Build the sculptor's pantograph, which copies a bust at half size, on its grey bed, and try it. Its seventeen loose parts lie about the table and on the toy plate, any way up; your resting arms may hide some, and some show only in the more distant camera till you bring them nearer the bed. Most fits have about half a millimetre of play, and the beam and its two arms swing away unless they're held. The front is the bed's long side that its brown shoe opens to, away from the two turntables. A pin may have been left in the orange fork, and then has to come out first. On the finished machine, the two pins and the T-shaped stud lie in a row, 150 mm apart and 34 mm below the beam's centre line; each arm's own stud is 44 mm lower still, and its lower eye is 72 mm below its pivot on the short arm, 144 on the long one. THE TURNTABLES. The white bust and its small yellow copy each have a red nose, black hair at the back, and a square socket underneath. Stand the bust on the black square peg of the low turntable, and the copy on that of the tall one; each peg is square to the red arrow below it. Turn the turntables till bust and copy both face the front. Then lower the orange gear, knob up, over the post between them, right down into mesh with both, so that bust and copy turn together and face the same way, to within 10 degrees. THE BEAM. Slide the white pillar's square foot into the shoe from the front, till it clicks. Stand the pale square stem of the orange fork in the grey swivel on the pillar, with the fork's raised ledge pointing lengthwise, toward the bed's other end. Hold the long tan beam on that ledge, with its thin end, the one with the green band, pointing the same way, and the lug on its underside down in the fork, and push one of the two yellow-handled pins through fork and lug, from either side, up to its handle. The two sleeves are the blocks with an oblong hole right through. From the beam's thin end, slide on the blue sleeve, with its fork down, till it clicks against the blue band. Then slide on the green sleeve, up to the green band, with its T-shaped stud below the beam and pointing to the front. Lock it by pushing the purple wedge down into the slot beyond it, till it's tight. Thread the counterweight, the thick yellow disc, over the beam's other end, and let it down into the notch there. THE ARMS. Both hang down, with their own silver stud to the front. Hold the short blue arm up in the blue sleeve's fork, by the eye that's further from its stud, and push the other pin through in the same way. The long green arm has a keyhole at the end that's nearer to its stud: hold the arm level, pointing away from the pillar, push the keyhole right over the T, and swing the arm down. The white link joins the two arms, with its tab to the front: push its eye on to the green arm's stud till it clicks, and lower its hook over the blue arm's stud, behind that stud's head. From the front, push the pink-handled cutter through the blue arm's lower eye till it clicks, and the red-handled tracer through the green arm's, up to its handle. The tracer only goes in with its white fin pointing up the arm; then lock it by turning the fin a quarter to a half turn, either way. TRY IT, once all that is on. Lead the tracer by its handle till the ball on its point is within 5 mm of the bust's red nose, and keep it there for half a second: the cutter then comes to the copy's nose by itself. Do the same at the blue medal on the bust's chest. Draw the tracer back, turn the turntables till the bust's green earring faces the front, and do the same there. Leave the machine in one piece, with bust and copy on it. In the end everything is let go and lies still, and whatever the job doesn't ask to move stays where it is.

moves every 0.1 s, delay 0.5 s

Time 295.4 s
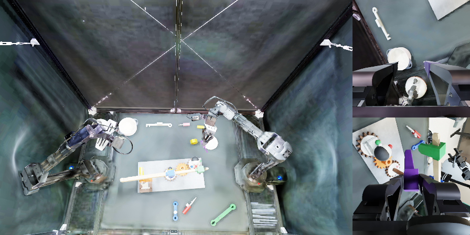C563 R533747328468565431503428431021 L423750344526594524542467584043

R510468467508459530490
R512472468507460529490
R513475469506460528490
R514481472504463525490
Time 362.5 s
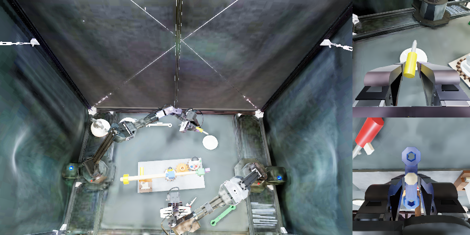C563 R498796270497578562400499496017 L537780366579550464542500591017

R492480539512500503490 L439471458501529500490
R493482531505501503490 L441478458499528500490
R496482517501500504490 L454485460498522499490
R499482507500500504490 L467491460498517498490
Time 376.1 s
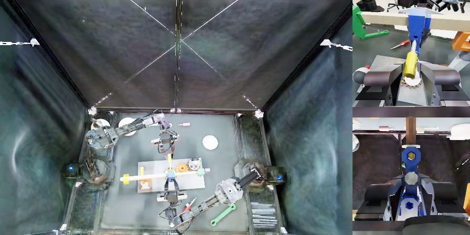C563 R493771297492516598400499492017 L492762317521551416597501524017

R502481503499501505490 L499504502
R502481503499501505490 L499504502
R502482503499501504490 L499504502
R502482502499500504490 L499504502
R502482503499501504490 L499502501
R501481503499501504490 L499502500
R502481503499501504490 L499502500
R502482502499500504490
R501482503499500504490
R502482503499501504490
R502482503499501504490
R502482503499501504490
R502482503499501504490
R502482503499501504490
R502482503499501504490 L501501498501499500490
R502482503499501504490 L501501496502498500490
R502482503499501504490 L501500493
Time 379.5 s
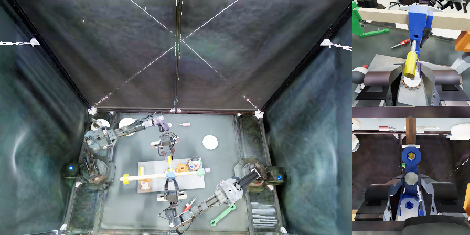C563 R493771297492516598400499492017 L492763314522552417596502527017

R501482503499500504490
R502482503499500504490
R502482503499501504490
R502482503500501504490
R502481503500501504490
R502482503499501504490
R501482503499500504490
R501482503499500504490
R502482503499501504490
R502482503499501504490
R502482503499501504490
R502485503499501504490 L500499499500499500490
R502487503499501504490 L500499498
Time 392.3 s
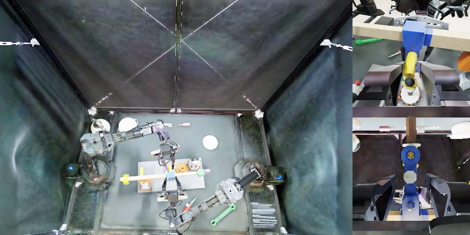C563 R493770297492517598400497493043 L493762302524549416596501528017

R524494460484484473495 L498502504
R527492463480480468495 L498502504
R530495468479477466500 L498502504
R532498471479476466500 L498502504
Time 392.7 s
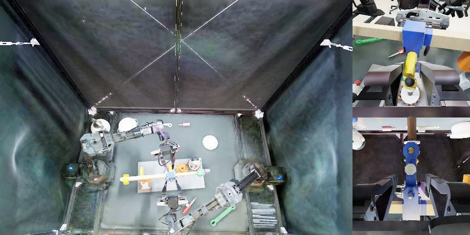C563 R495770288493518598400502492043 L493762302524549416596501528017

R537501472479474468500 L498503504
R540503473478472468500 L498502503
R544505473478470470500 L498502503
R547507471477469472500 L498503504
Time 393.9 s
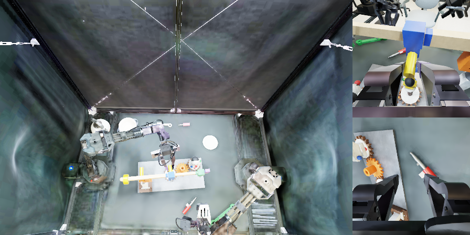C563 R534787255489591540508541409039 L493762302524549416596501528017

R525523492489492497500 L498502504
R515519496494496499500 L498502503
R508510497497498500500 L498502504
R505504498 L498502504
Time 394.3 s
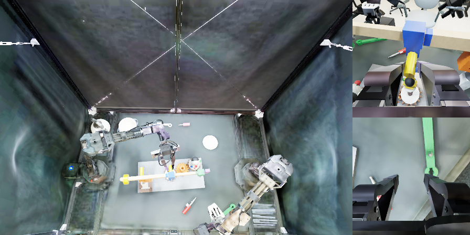C563 R555797246499600509548509412039 L493762302524549416596501528017

R504500499 L498502504
R504500499 L498502504
R504500499 L498502504
R505500499 L498503504
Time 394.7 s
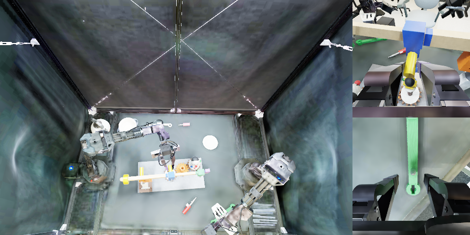C563 R560804245501600500554500416039 L493762302524549416596501528017

R505500499 L499502504
R505500499 L499501503
R504500499 L498501503
R504499499 L498501503
R504500500 L499502503
R504499499 L498501503
R504500499 L499501503
R504499499 L498502503
R504499499 L498501503
R504500500 L499501503
R504500499 L499502503
R504499499 L499501503
R504499499 L499501503
R504499500 L498501503
R504500500 L499501503
R504500499 L499501503
R504500499 L498502503
R504499499 L498501503
R504499499 L498501503
R506507499 L498501504501498500490
R509515500499499499500 L498502505501497500490
R508513499 L498502505
R506512499 L498501504
R506513500 L499501504
R505512500 L499501503
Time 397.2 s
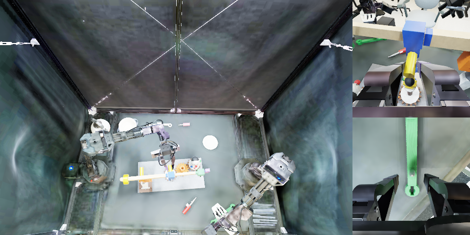C563 R561805245501600500554500416039 L493763302524549416596502529017

R505511500 L499502503
R505509499 L499501503
R505509500 L499501503
R504507500 L499501503
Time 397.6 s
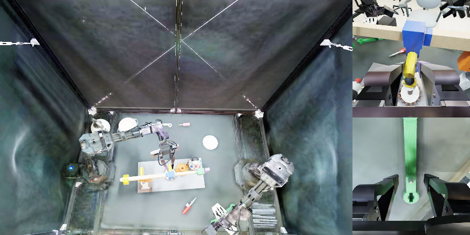C563 R562809245501600500554499416039 L493763303526549417595501530017

R504505500 L499502503
R504502499 L498501503
R504500500500500499461 L498501503
R504500499500499499461 L499501503
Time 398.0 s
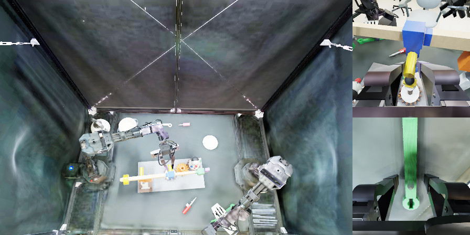C563 R562813245501600500554499416039 L493763303526549417595501530017

R505501499500500499476 L499501503
R504500498499500499484 L499501503
R504501499499500499484 L498501503
R504501499500500499484 L499501503
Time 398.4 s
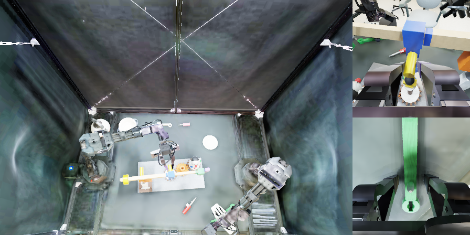C563 R562815245501600500555499416032 L493763303526549417595501530017

R502499499500500500490 L499502503
R500498498 L499501503
R499498498 L499501503
R500498498 L498502503
R500498498 L498501503
R500498498 L499501503
R500498499 L498502503
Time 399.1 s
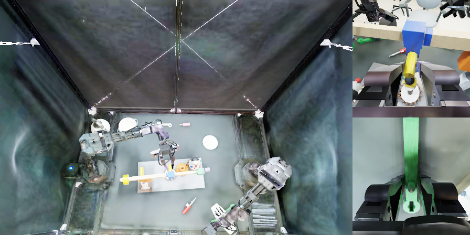C563 R562815245502600500555499416017 L493763303526549417595501530017

L498501503
R501498498 L499501503
R501498498 L499501503
R500498499 L499501503
R500498498 L499501503
R500498499 L499501503
R500498499 L498501503
L499501503
R501498498 L499501503
L499501503
L499501503
R500498499 L499500503
L499501503
L499501503
L499502503
R501498499 L499501503
L499501502
L499500503
L499501503
R500498499 L499501503
R500486501 L499501502
R500474502501500501490 L499501502
R501461519512501500490 L499500502
R500452534521501499490 L499501502
R495452552535503501490 L498501502
R488455563543506504490 L499500502
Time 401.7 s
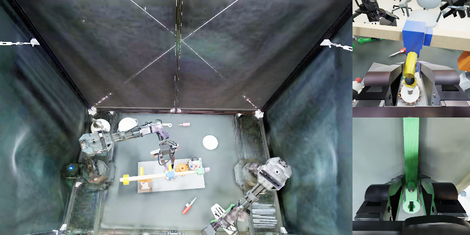C563 R562814245502600500555499416017 L493763303526549417595501530017

R482457563548509509490 L498501502
R478459559550510512490 L499501502
R476459548549510516490 L499501503
R475457540548509520490 L499501502
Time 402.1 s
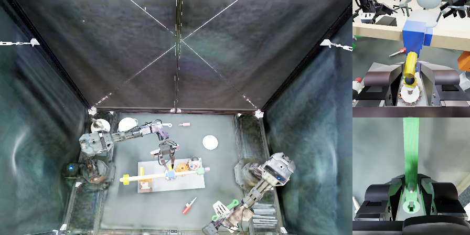C563 R562799256503597523552518417017 L493763303526549417595501530017

R474458530545507523490 L499501502
R475459523543505525490 L499501502
R478466517536502524490 L499501501
R481472515531500521490 L499501502
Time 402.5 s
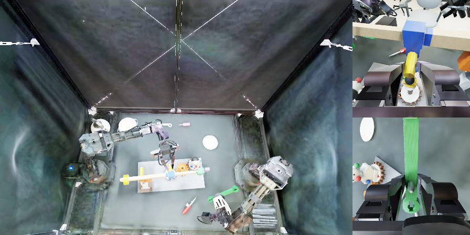C563 R555785278499568573537568437017 L493763303526549417595501530017

R485481516522500515490 L499501502
R489487519515500510490 L499501502
R494493515509500505490 L499501502
R498497509505500503490 L499501502
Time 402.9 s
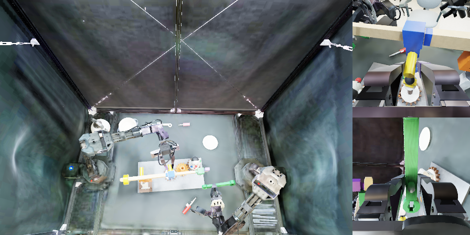C563 R547771287492523597509597477017 L493763303526549417595501530017

R500498505503500502490 L499501502
R500499504503501501490 L499501502
R500499503 L499501502
R500499503 L499501502
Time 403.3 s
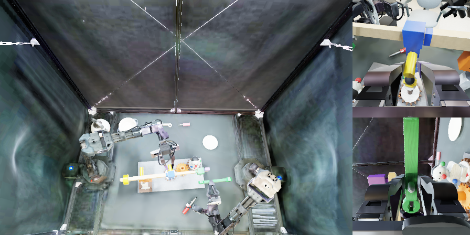C563 R543765291489504599495600495017 L493763303526549417595501530017

R500499503 L499500502
R500499504
R499498504
R500499503
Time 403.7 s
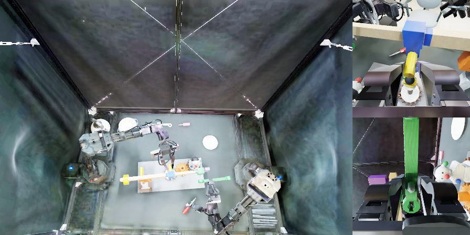C563 R543765292489503599495600496017 L493763303526549417595501531017

R500499503
R500499503
R500499503
R500499503
R500500503
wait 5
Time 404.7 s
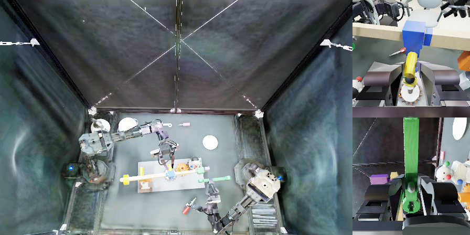C563 R543765292489502599494600497017 L493763304527549417595501531017

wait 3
R500500501500499500490
R499502503
R499502505
R499501506500499500490
R499500506
R499499506
R499499504
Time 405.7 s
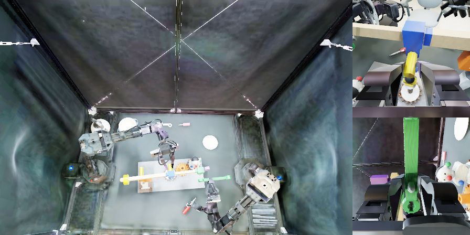C563 R543765293489501599494600499018 L493763304527550417595501531017

R499498503
R500497501
R500498500
R500497500
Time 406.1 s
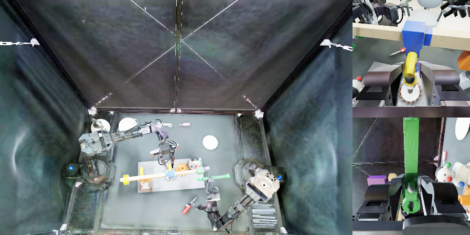C563 R542766295488499599495600500018 L493763304526550417595501531017

R500497500
R500497500
R500497500
R500498500
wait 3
R500499501499499500504 L500500500500500500504
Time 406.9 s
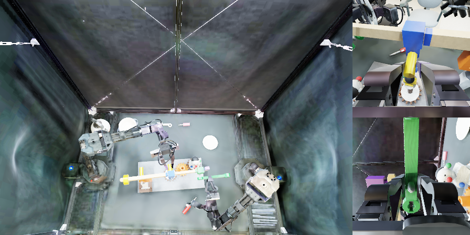C563 R542766296488499599495600500018 L493763304526550417595501531017

R500499504
R500499505
R499499505
R499499506
R500500505
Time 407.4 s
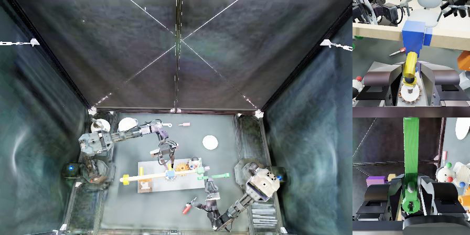C563 R542766296488500599494600499018 L493763304526550417595501531017

R500500505
R500500505
R500500506
R500500505
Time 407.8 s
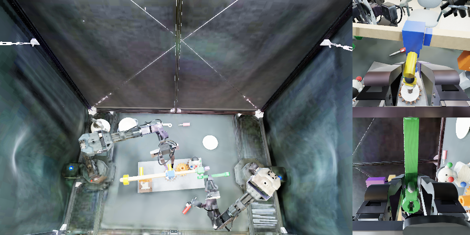C563 R542765297488501599494600498018 L493763304526550417595501531017

R500499506
R500499506
R499500505
R500500506 L500500499
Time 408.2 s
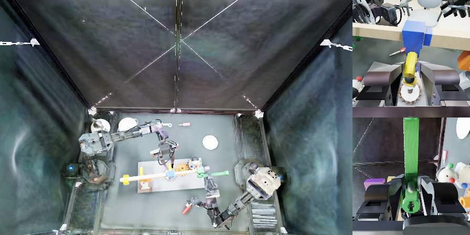C563 R542766299488501599494600498018 L493763304526549417595501531017

R499500506 L501500498
R500500506
R500500505 L501500498
R500500505 L501500497
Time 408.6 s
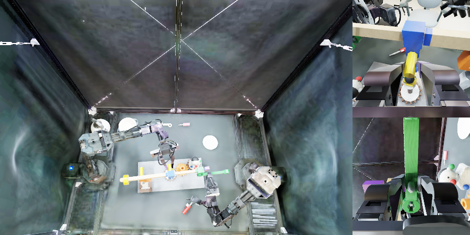C563 R542765300488501599494600498018 L493763304526549417595501531017

R499500505 L501500497
R499499506 L501500497
R500500506 L501501497
R499500505 L501500497
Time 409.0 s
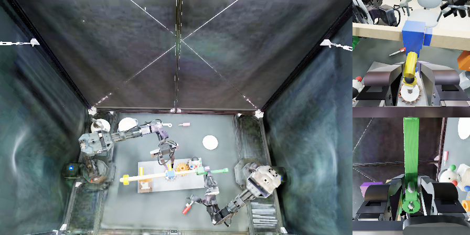C563 R541765302488501599494600498018 L493763304526549417595501531017

R499499506 L501500498
R500499505 L500500497
R500500505 L501501497
R500500504501501500500 L501500497
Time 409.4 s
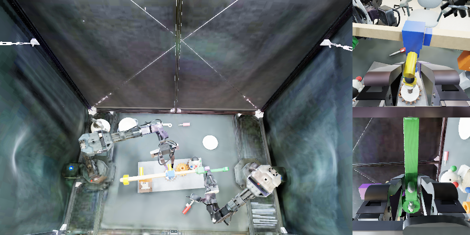C563 R541766304488501599494600498018 L493763304526549417595501531017

R500500503 L501499497
R500500503 L501500497
R501500503 L501500497
R500501503 L501500497
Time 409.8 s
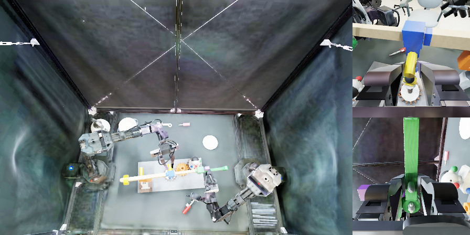C563 R541766304487501599494600498018 L493763304527549417595501531017

R500500503 L501500497
R500500503 L500500497
R501500503 L501500497
R501500503 L501500497
R500500502 L501500497
R500501502 L501500497
R500500502 L501499497
R500501502 L501500496
R500501502 L500500496
R500501502 L501500496
R500501502 L501500497
R500500502 L501500496
R501500502 L500499496
L501500495
L501500496
L501500496
R501501502 L500500496
L501500496
L501500496
L501500495
L501500496
R500502501500501502500 L501499496
R500503500500500505500 L501499495
R499504500500500507500 L500500495
R500504500499500507500 L501499495
R499504500499500507500 L501499495
R499505499499500507500 L501499496
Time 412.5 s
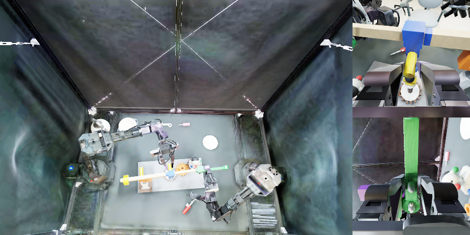C563 R541765305488500599493600499018 L493763304527549417595501532017

R499505499499500507500 L501500495
R499505500499500507500 L501500495
R498505500498500508500 L501499496
R498506499498500509500 L500500496
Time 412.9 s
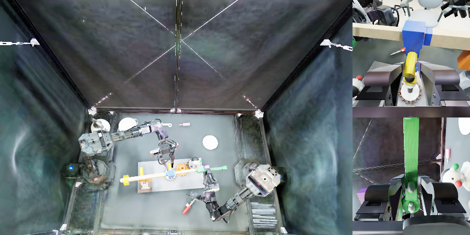C563 R541766305488500599483599498018 L493763304527549417595501532017

R497507499498500513500 L501500496
R497509499497500517500 L501499496
R496509499497500519500 L501499495
R495508498497500519500 L501500495
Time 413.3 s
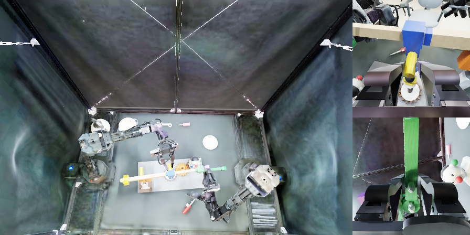C563 R541767306488500599473596497018 L493763304527549417595501532017

R495508497497501519500 L501500495
R494507497496501520500 L501500496
R494508496496501520500 L500500496
R493507495496501520500 L500500495
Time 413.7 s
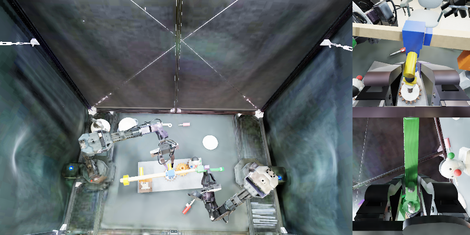C563 R540769306487499599458590495018 L493763304527549417595501532017

R493507494496501520500 L501499495
R493506494497501519500 L501499496
R492506494497501520500 L500500496
R492505494497501520500 L501499495
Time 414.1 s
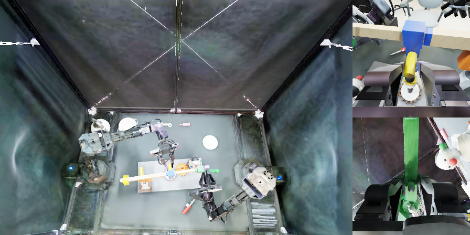C563 R539771305488499599436577493018 L493763304527549417595501532017

R491504494497501520500 L500500496
R491504493497501520500 L500500497
R492503493497501520500 L501500497
R491502494497501519500 L501500498
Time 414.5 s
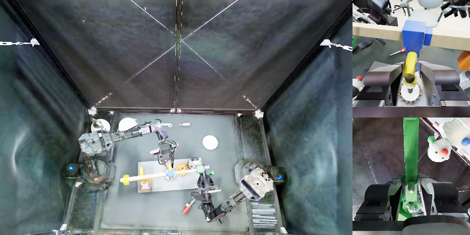C563 R536773304489500599417555491018 L493763304527549417595501532017

R494501494498500512500 L501499497
R494500495498500513500 L501499498
R492500495498500517500
R494500495498500512500
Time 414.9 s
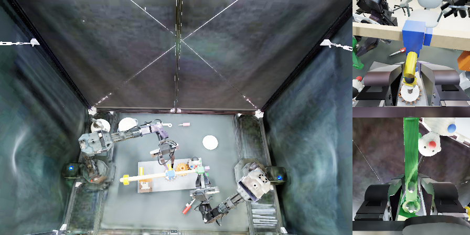C563 R534774303490500600407535491018 L493763304527549417595501531017

R495501495498500509500
R495501495498499509500
R496500496499499507500
R497500496499500503500
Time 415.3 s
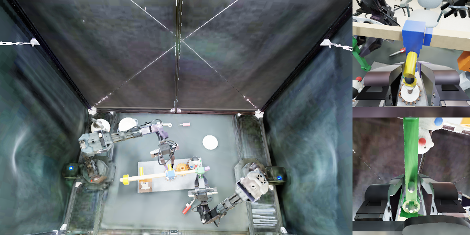C563 R532774302491501600402516491018 L493763303527549417595501531017

R498500496
R498499496
R499499496
R499500496
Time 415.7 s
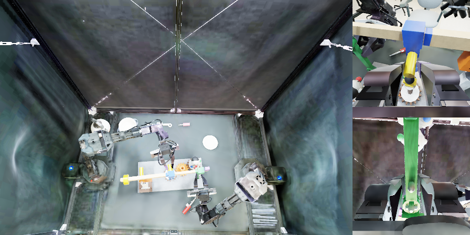C563 R531774302491501600400503491018 L493763303527549417595501531017

R499499497
R498499497
R499499496
R498499496
R499499496
R499499496
R498500496
R499500497
R499500496
R499499496
R499500496
R499499497
R499500496
R499500496
R499499496
R499499496
R498500497
R498500496
R499499496
R499500498500499500490 L500500500500502500490
R500499499 L500500500500503500490
R500499498499500500533
R500500499499500500533
R500500498499500500524 L500501502
R500500497499499499506 L501502504
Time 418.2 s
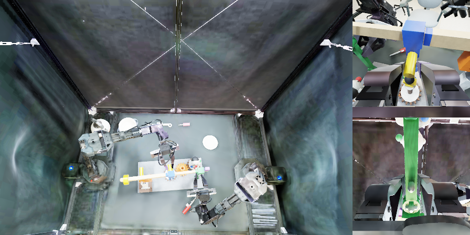C563 R531774302491501600400501491017 L493763303526550417595501531017

R500500496 L501501505
R500499496 L500501504
R500500495 L501501504
R501500487 L500501504
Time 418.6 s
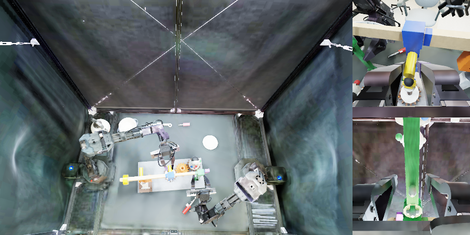C563 R531774303492500600400500492049 L493762302524550417596501528017

R501500478 L500501504
R505500469497498497500 L501500505
R508500463496497496500 L500501504
R521498456488496489500 L501501505
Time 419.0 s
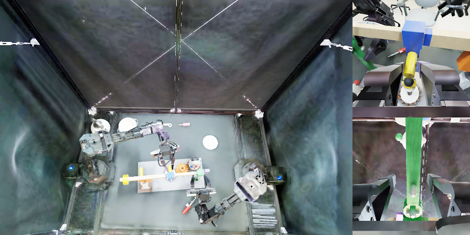C563 R531774303492500600400500492049 L493762302524550417596501528017

R533496452481495484500 L501501504
R544489459470492479500 L501501504
R551486468462490477500 L501501503499500500490
R553487484458488476500 L501501503
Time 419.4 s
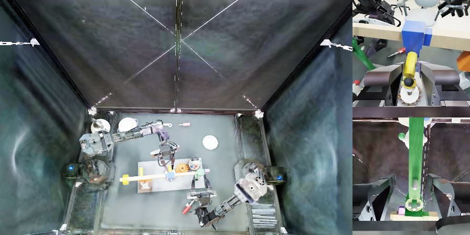C563 R532774298494502600400501494049 L493762302524550417596501528017

R551490493456487477500 L501501502499501500490
R549494500454485481500 L501501502
R548496504454485485500 L501501501
R544498511453486491482 L502501502500501500490
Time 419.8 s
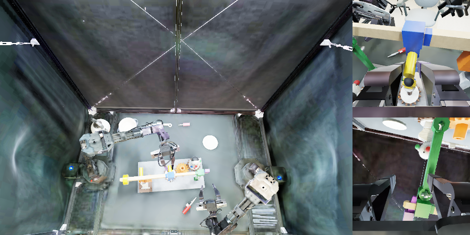C563 R544773286492527596403519487049 L493762302524550417596501528017

R541499517452488496482 L501500501
R529500530459496502490
R517500541467504506500 L501501503
R500499550479509506500 L501501504
